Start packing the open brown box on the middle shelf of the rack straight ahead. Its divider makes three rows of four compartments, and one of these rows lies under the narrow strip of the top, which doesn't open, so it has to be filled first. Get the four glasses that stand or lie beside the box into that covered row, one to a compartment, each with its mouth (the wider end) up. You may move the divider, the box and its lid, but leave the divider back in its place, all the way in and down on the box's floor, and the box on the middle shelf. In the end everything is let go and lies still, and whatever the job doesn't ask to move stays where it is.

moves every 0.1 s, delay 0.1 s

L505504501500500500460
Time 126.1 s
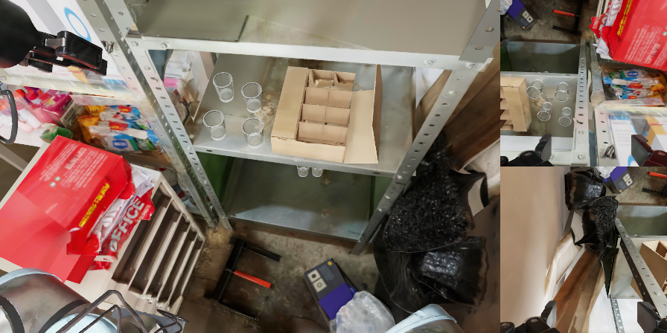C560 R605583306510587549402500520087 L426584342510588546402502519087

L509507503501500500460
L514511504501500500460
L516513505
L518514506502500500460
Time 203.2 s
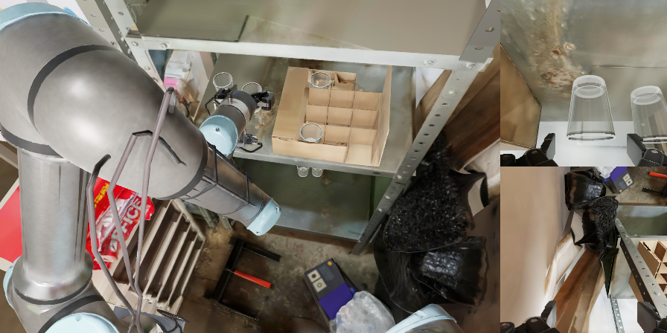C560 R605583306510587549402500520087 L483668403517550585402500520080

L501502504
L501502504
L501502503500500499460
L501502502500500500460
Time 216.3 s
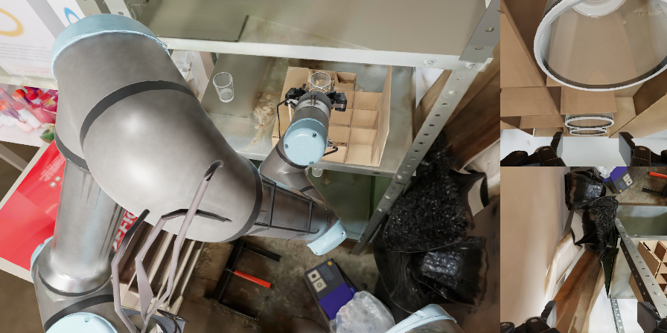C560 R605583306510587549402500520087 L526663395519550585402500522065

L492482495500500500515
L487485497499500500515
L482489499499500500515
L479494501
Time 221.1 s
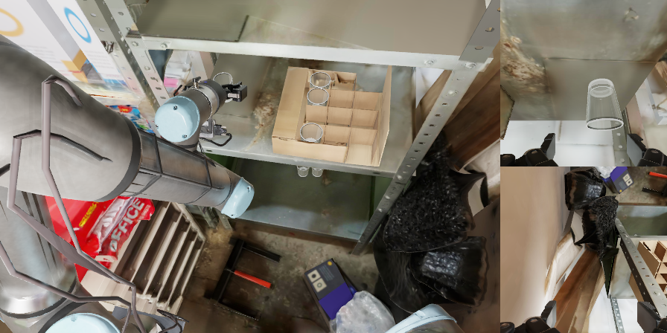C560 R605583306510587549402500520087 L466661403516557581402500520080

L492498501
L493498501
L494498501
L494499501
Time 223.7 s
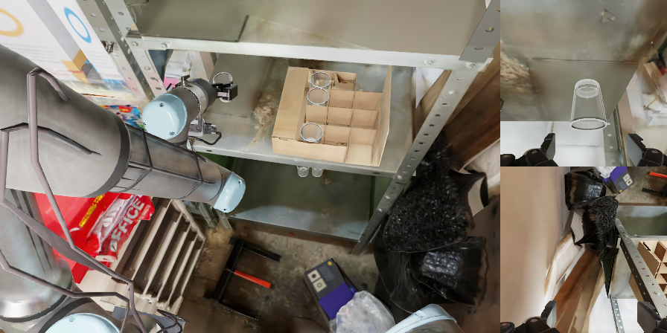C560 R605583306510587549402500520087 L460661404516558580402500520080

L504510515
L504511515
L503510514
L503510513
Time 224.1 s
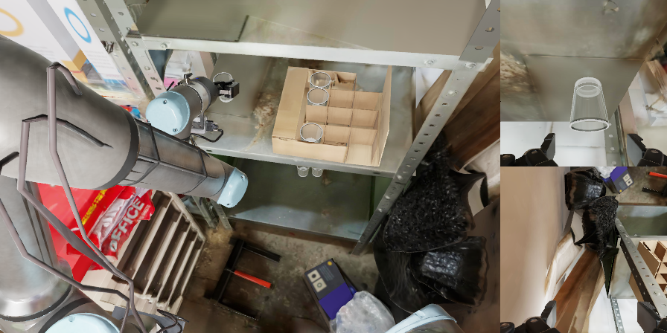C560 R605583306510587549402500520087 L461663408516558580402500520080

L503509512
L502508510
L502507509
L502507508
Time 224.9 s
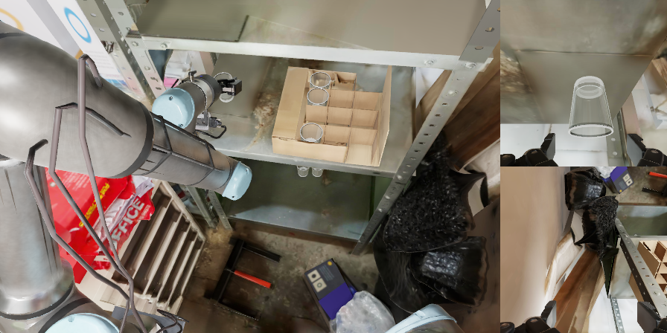C560 R605583306510587549402500520087 L462666412516558580402500520080

L501505505
L501505505
L501505505
L501504504
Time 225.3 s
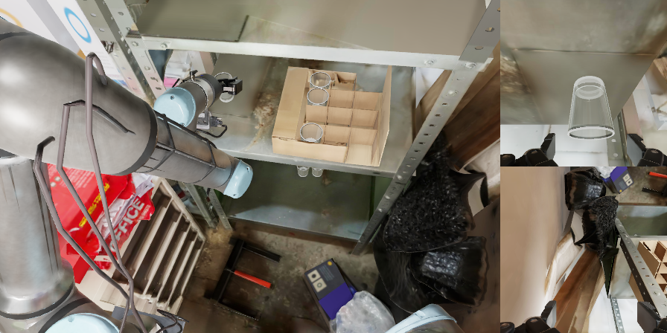C560 R605583306510587549402500520087 L462667413516558580402500520080

L501504504
L501504504
L501504504
L501504504
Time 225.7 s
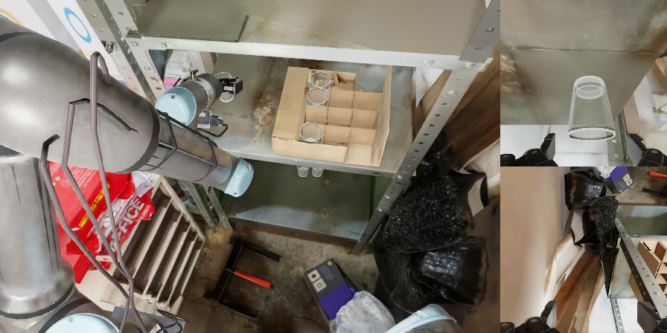C560 R605583306510587549402500520087 L463667414516557580402500520080

L500504504
L500505503
L500505503
L501505503
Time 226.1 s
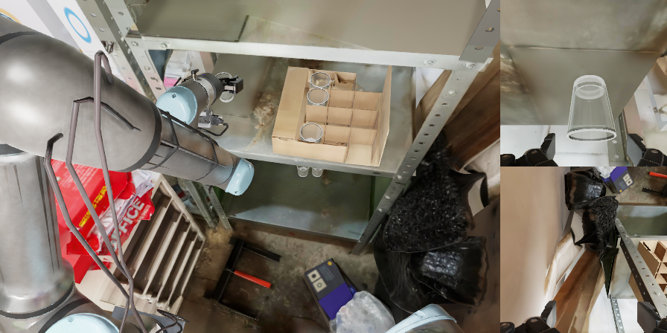C560 R605583306510587549402500520087 L463668415516557580402500520080

L501504503500500500460
L500503502500500500460
L500502501500500500460
L500502501
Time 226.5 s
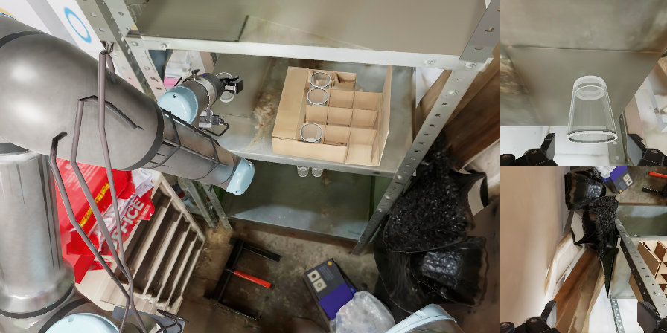C560 R605583306510587549402500520087 L463668415516557580402500520073

L500502501500500500460
L500502501500500500460
L500502500500500500460
L500502500500500500460
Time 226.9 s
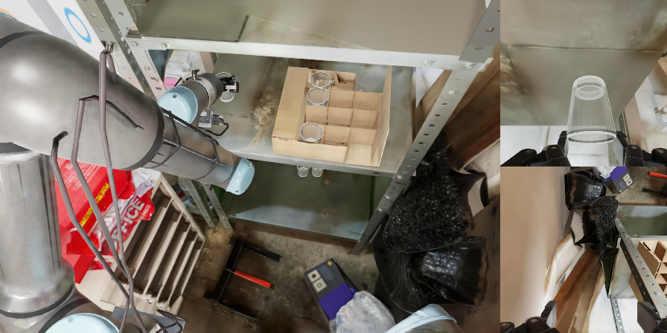C560 R605583306510587549402500520087 L463668416517557580402500520053

L500502500
L500502500
L500502500
L500502500
L500502500
L500502500
L500502500
L500502500
L500502500
L500502499
L499502499
L499502499
L499502499
L499502499
L499502499
L500502499
L500502499
L500496499
L500490499
L502485498
L504480497
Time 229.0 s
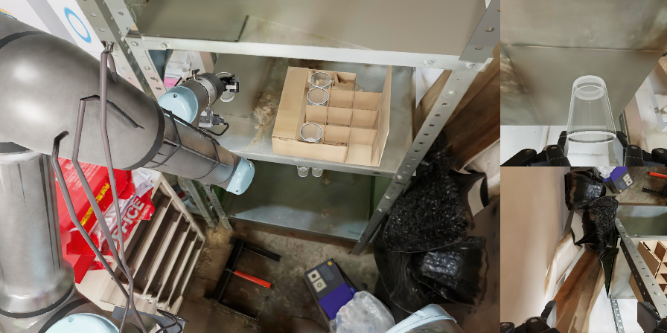C560 R605583306510587549402500520087 L463668416516557580402500520053

L509479495
L512480493501500499490
L515481491502500499490
L516482490
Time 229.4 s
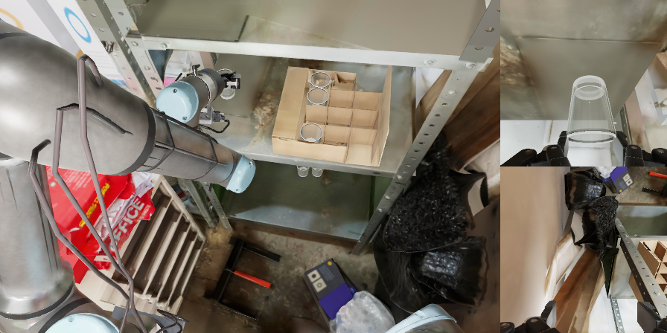C560 R605583306510587549402500520087 L465663414517557580402500520053

L517483490503500499490
L517484490
L517485490
L518485490503500499490
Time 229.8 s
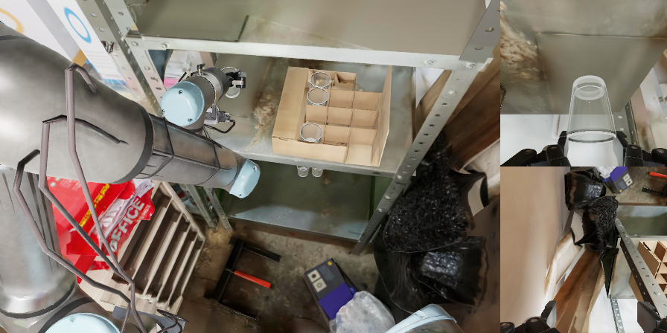C560 R605583306510587549402500520087 L469660412517556581402500520053

L518485490503500499490
L518485489503500500490
L519484489503500499490
L519484489503500499490
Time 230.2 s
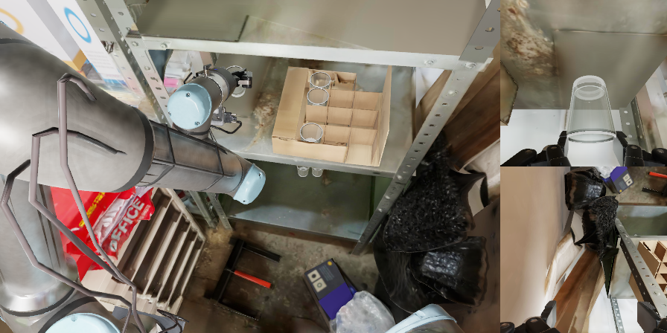C560 R605583306510587549402500520087 L473657410517554582402500520053

L519484489503500499490
L518485490503500499490
L518486489
L518487489
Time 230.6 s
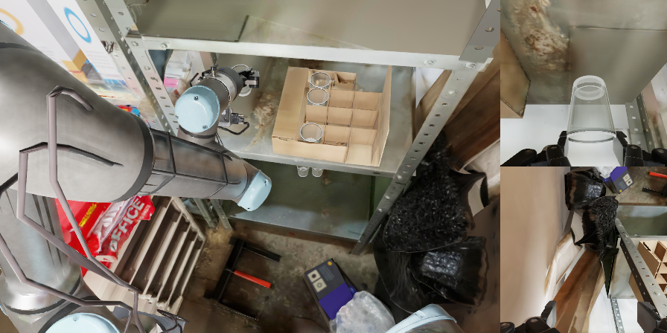C560 R605583306510587549402500520087 L478654407517552584402500520053

L519487489502500499490
L519487489
L519487488502501500490
L519487488
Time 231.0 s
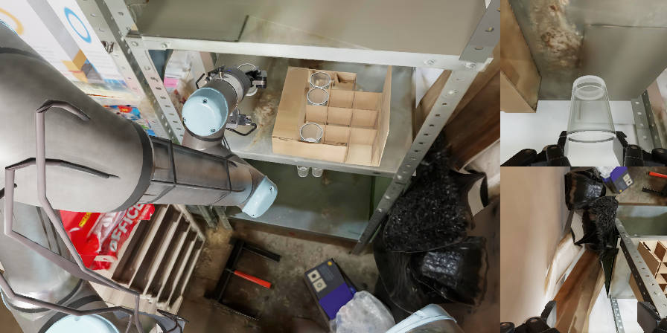C560 R605583306510587549402500520087 L482652405518551584402500520053

L520488488502501500490
L518488489
L519490489
L519490489
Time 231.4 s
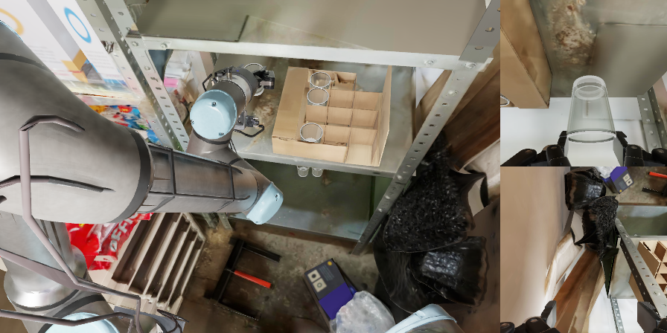C560 R605583306510587549402500520087 L487649402518550585402499521053

L520491488
L520491488
L521492487
L521492487
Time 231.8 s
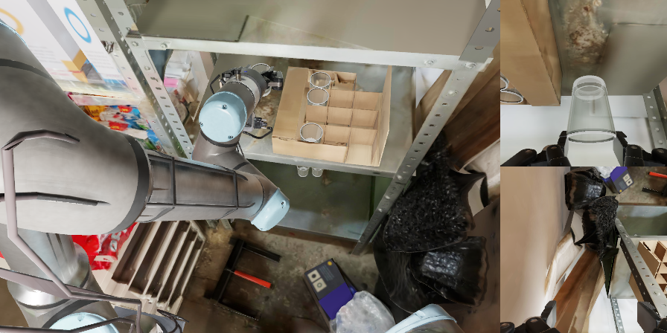C560 R605583306510587549402500520087 L492648399518550585402499521053

L521492487
L519492488
L519493488
L520494488
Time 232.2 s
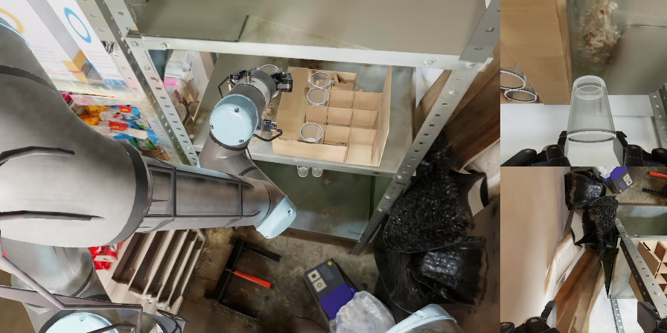C560 R605583306510587549402500520087 L497646396518550585402499521053

L520495488
L521496488499500499490
L522496488
L522496487
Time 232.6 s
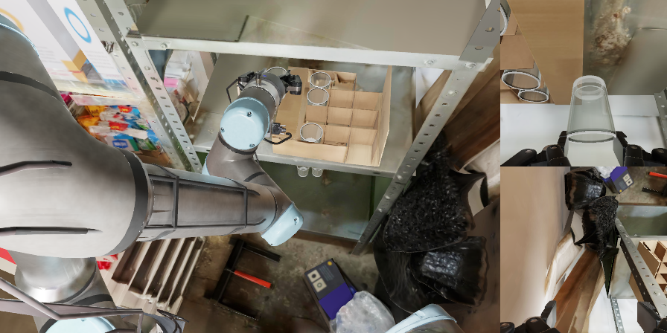C560 R605583306510587549402500520087 L501646393518550585402500521053

L522496487499500500490
L520496488
L520497488498500500490
L520497488
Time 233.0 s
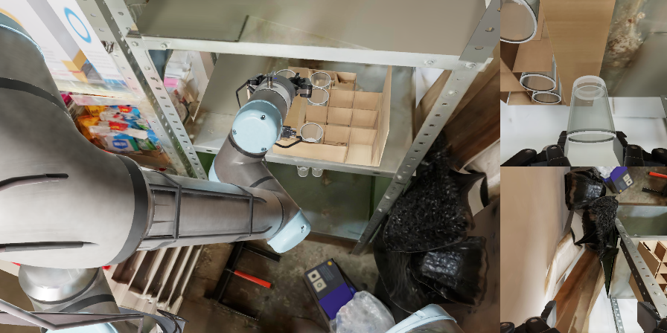C560 R605583306510587549402500520087 L506646390518551584402500522053

L521498488
L521498488498500500490
L520498489
L518498489498500500490
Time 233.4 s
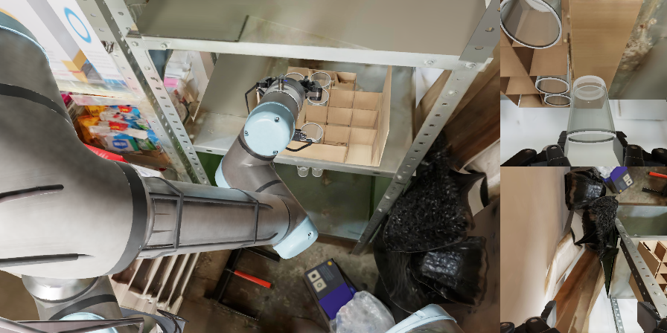C560 R605583306510587549402500520087 L511646388518553583402500522053

L517498490
L515498491498500500490
L514498492
L512498493
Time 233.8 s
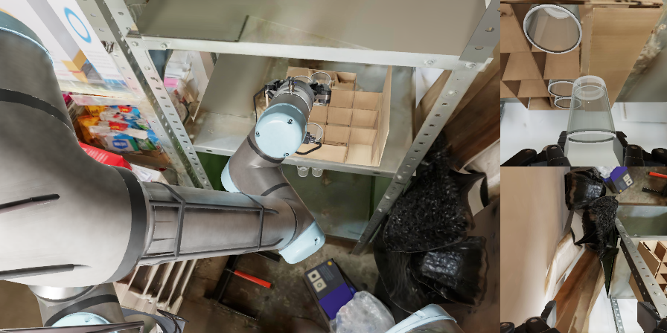C560 R605583306510587549402500520087 L515646385518554582402500522053

L510498494
L509498495499500500490
L509498495
L508498495
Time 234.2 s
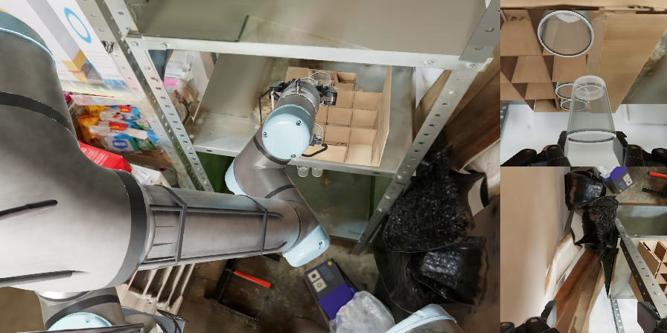C560 R605583306510587549402500520087 L518647384518555582402500522053

L508497496
L507497496
L507497496499500500490
L506497497
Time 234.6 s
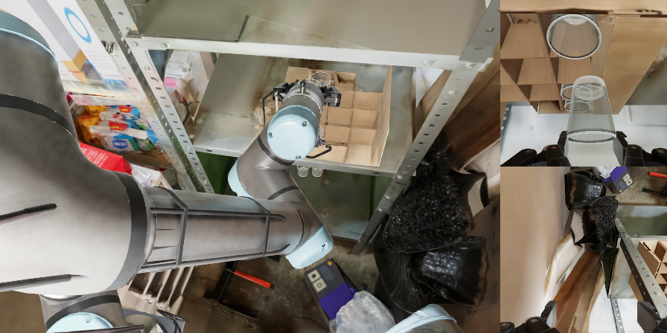C560 R605583306510587549402500520087 L519647383518556581402500522053

L505497497
L505497497
L505498497
L505498498
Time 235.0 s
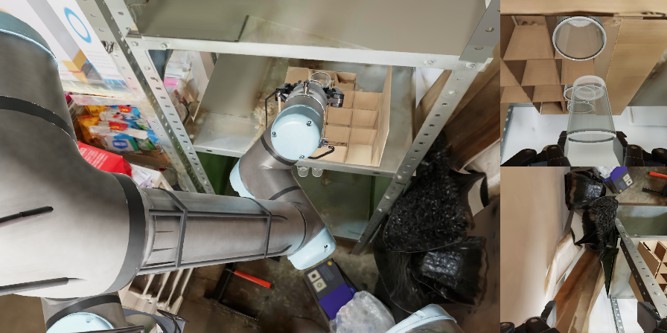C560 R605583306510587549402500520087 L520647382518556581402499522053

L504497498
L504498498
L504498498
L504498498
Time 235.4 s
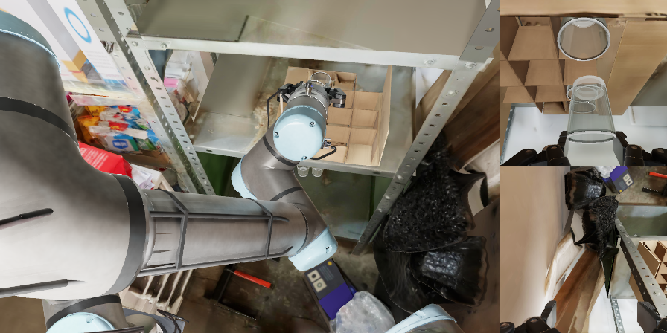C560 R605583306510587549402500520087 L521647382518556581402500522053

L504498498499500500490
L504499498
L504499498
L504498498
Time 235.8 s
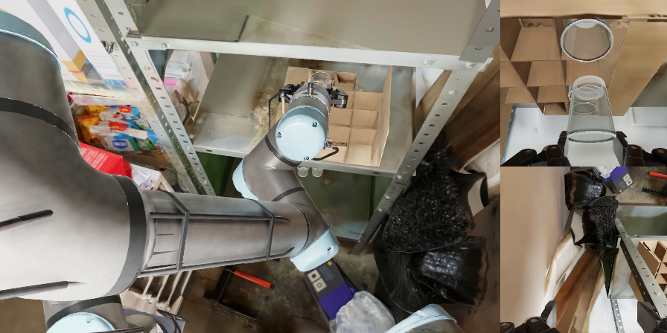C560 R605583306510587549402500520087 L522647381517557580402499522053

L503497498
L502497499
L501497499
L501497500
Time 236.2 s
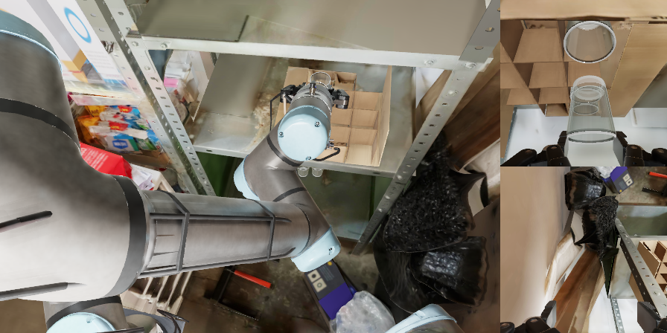C560 R605583306510587549402500520087 L523647381517557580402499522053

L501497500
L501497500
L501497500
L501497500
L500497500
L500498499
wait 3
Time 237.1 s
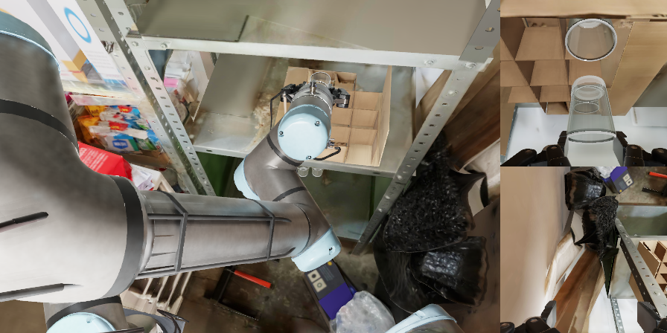C560 R605583306510587549402500520087 L523647381518557580402500522053

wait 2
L499506500
L499511500
L500517500
L500521500
L500522500
L500522500
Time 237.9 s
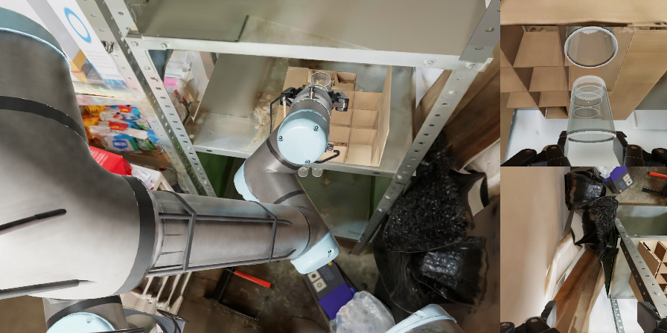C560 R605583306510587549402500520087 L523650381518557580402500522053

L500520500
L500519500
L500517500
L500516500
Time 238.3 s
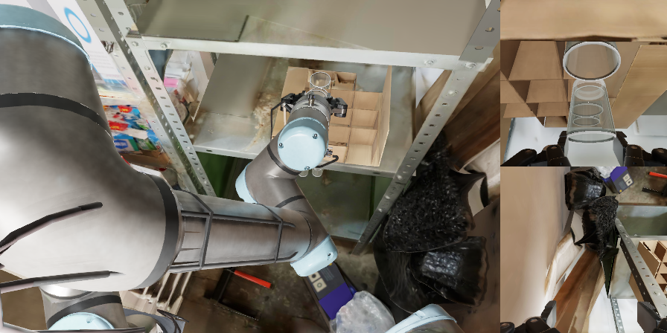C560 R605583306510587549402500520087 L523655381518557580402500522053

L500514500
L500513500
L500512500
L500511500
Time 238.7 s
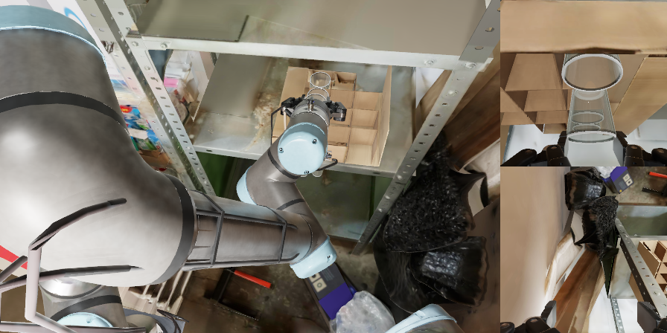C560 R605583306510587549402500520087 L523658380518557580402500522053

L500510500
L500509501
L500508501
L500507501
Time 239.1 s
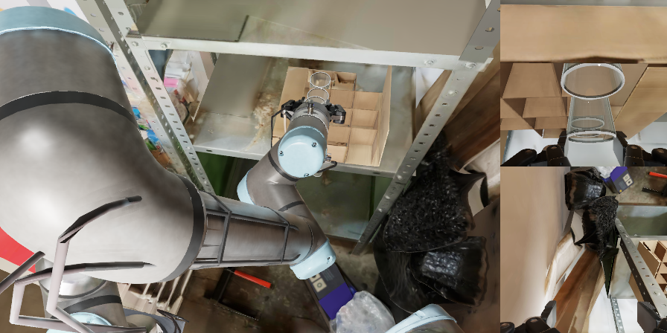C560 R605583306510587549402500520087 L523660380518557580402500522053

L500506501
L500506500
L500506500
L500506500
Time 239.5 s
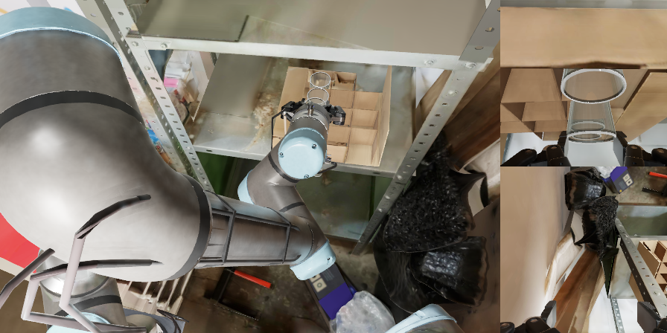C560 R605583306510587549402500520087 L523661381518557580402500522053

L500506500
L500506500
L500506500
L500505501
